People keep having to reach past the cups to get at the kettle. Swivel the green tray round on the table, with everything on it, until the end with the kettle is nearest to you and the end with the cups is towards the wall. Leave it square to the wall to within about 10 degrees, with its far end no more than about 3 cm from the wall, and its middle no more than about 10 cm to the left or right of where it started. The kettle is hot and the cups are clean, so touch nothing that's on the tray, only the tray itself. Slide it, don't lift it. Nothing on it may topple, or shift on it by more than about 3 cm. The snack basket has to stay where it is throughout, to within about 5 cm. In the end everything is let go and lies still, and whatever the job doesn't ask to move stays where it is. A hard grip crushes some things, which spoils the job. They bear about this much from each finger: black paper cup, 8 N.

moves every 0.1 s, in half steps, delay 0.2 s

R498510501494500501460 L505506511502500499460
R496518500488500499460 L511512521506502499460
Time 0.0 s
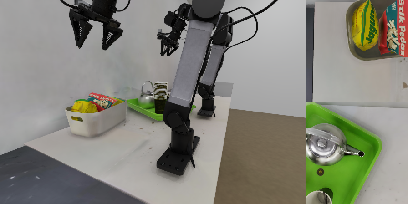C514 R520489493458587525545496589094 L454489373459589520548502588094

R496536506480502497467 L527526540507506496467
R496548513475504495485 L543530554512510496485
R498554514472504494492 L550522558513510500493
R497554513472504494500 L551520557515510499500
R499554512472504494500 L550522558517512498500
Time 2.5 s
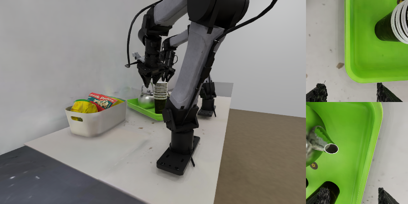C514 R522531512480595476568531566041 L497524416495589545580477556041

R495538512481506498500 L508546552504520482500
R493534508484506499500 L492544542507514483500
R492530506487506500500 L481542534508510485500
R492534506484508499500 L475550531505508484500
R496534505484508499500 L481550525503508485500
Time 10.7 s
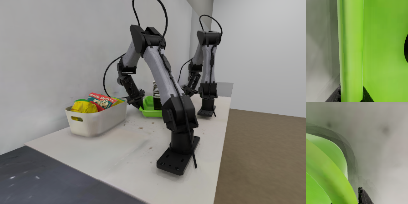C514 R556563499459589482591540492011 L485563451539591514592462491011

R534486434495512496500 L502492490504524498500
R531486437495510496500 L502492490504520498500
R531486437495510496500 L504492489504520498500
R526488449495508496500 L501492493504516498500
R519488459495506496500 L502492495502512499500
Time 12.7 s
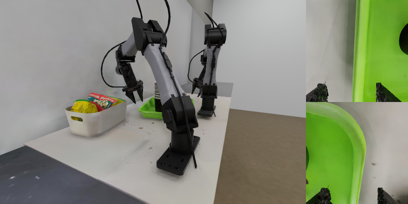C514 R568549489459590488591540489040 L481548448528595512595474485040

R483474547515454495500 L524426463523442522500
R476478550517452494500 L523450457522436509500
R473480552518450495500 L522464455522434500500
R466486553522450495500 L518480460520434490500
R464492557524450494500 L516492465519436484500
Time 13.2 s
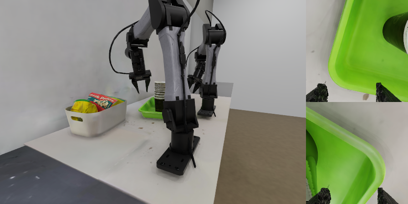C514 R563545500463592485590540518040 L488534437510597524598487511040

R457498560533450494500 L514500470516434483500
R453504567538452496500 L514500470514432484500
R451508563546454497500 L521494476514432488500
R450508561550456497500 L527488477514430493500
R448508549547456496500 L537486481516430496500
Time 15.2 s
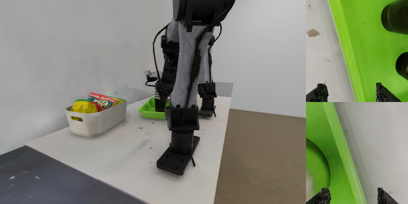C514 R534549513479596484547525585040 L513539417490592538545470584040

R508490503502494495500 L494490505513488500500
R507490505504494495500 L494490505513488503500
R507490505504494495500 L494490505513490503500
R505492504503496496500 L496492505510492502500
R504494503 L497496504507494501500
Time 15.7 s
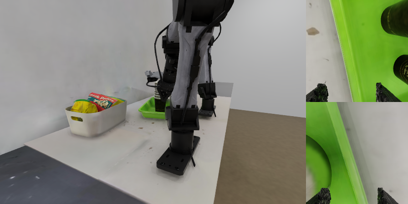C514 R535548513481597483546524585040 L513539417488591539541468586040

R503496501
hold
hold
hold
hold
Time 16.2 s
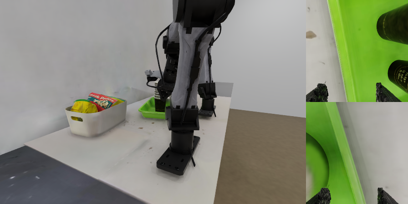C514 R535547513483597483545523586040 L512538418486589543538465586040

hold
R505496515496494497500 L501502497499494498500
R515492529490488494500 L502504495501484497500
R494488523484478490500 L517508494504476494500
R477486503478472489500 L532512493504470491500
R459486481476466488500 L545516495506472490500
R446486465475462486500 L547516501508472489500
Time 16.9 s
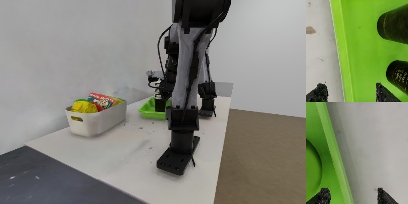C514 R533546519486597479539525589040 L515538418485589543533464587040

R448504464473466482500 L542530503506476490500
R456520466472470481500 L537542506504482491500
R468542485475480481500 L526556507500488496500
R473554500480488483500 L517562507498494496500
R479558504491496491500 L512556519
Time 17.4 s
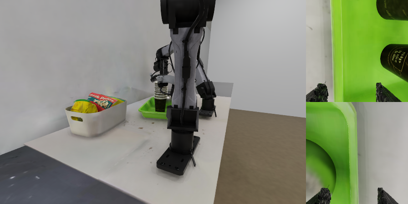C514 R519546518499594467520533592040 L525543417486588545522458588040

R483556497499500498500 L507552528502500499500
R491558482 L507556532
R494568476500502500500 L506564530501500502500
R498556474497504499500 L501560520495500503500
R499538480500504500500 L498550510493500504500
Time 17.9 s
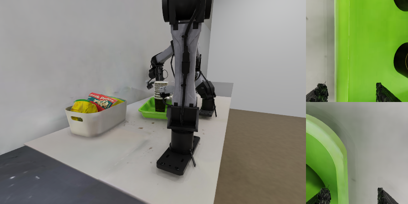C514 R515557517506592461517537591040 L527554419487588545521458589040

R501522484497504499500 L496530502493500504500
R503512485496504497500 L495522494491500505500
R502506490497506499490 L493518490491500505490
R502506490497506499490 L493518490491500505490
R502506490497506499495 L493518490491500505495
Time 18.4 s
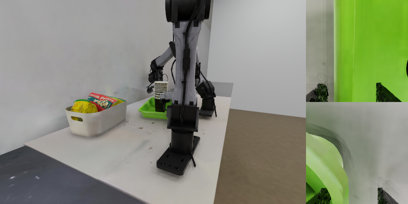C514 R516563514507592461516538591038 L528560421486589543521460589038

R502506490 L494518492491500505500
R502506490 L493518490491500505500
R503504492 L494516492491500505500
R499500494498504501494 L495512494495500503494
R496498497499502503494 L495508496496500502494
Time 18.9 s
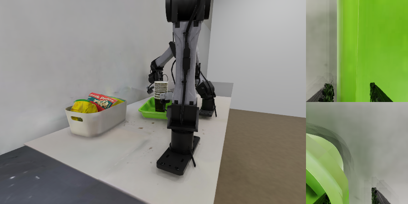C514 R516564514508591460518538591031 L528561421486590542521461590031

R496496500 L496504497
R497496499 L498502496
R500496500
R500496500
R500496500500500500493 L498502496498500501493
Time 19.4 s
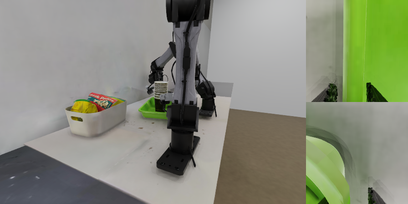C514 R516564513507591459519539590025 L527562420485590541521463590025

R500496500500500500493 L498502496498500501493
R501494502500500500487 L500502496498502501487
R500494500500500500490 L500500496496504502490
R503494505502502499495 L501500497498508501500
R504494512504504500500 L500498500497514499500
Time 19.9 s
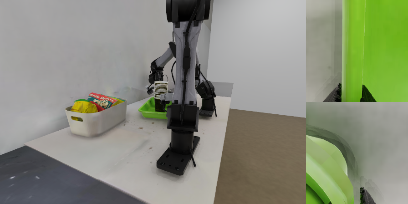C514 R516564512507590458519540589011 L527562421485590541521462590012

R510494520504510500500 L497496508497524499500
R514494524505514502500 L493494513497536499500
R526494534504524500500 L481496521500548500500
R537494537504532500500 L477498525500556500500
R547494539504538500500 L472494528499562498500
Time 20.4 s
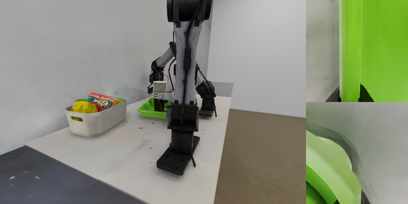C514 R517564514505591458522540589007 L524562422486590541526463589011

R549494540504540500500 L470492529499564498500
R550494542506540499500 L469492536499564498500
R550496544507540501500 L465490542501564497500
R550496542509540500500 L466492544500562496500
R549496540509540500500 L466494544500562496500
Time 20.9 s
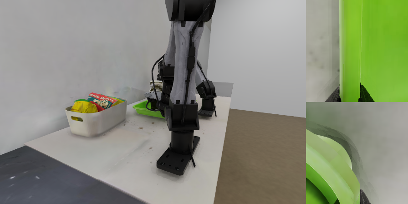C514 R526563518495590456543541580007 L512562427496590543546463581011

R549496535509540500500 L467494546498560496500
R549498534509540500500 L468494543498558496500
R548498527509540500500 L468494543497556495500
R546498524509540500500 L469494540497554495500
R546498519508540498500 L470496542497554495500
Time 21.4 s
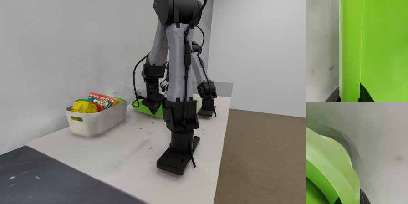C514 R536563522485590460562541567008 L500562437508590542564463567011

R544500516506540499500 L472496541497552495500
R542500512506538499500 L474496538497548495500
R540500509506536499500 L476496537497546495500
R538500503506536499500 L480498535497546495500
R538500501505536497500 L480498535498544492500
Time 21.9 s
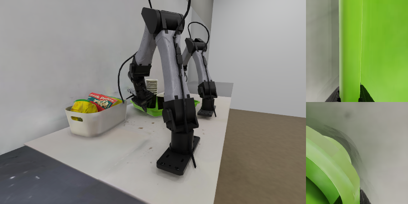C514 R545563522476591465576540551008 L490562447518591538578463550011

R538500494504534498500 L480498535499542494500
R536500491504532498500 L479498538500538496500
R530500489503526496500 L483498533503530496500
R524500490501518497500 L483500529504522498500
R515502495501510497500 L489500522504512498500
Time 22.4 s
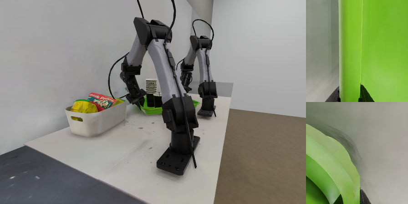C514 R551563518470591472585539535008 L483562456526591533587463534011

R512502496499506498500 L491500518505506497500
R508502498 L494500514504504498500
R508502498 L493502513506504499500
R510502493496502497533 L496502509504504498530
R510500488495502498533 L500504504501506497530
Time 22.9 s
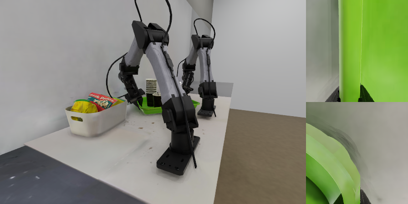C514 R553563517469591474586539532008 L481562458527591532588463530011

R517484480492500497517 L499490494496504493516
R524466472487498497500 L496474488494502492500
R529434483491492500500 L486434485492490493500
R532406497499486503500 L478402487491480496500
R514412518511474508500 L496388488493468499500
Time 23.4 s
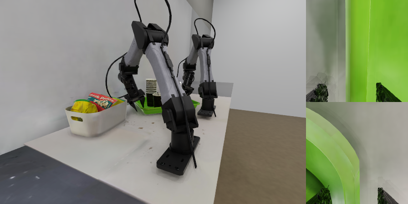C514 R555560515468590470587540530040 L480561456527592527589465530040

R494430519518466509500 L520378490497458504500
R488460506513468507500 L529390492500460504500
R479474504510464506500 L548396493504458503500
R471474510513462507500 L563414488503456496500
R470474515513462509500 L561432483502458495500
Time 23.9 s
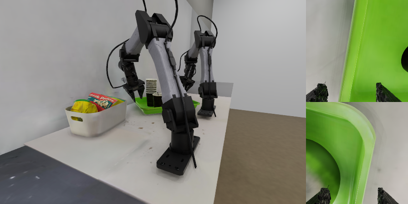C514 R555549520467591475580541543040 L479547454518594528584470546040

R464480518513456509500 L562434484504454491500
R460486518512452510500 L563436486507448487500
R450496525514446511500 L564446485506444481500
R447508529514446511500 L563452492509444478500
R447516527517448512500 L557462502511442477500
